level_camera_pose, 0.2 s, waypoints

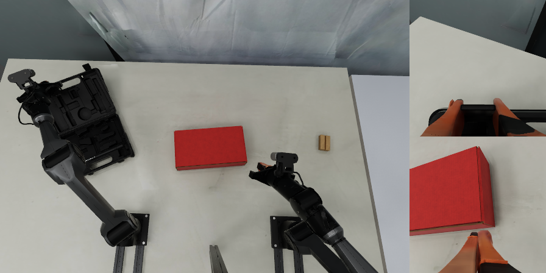R 196 806 150, -32 76 56, 92 39 1, 0. L -648 843 485, -34 62 71, 90 0 43, 27. Camera 971, 0 95 31, 100 0 0
R549702287468576556592539501000 L338711371466562571590500543027

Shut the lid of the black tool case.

R549701288468576556592539501000 L341696363466563570590500544025
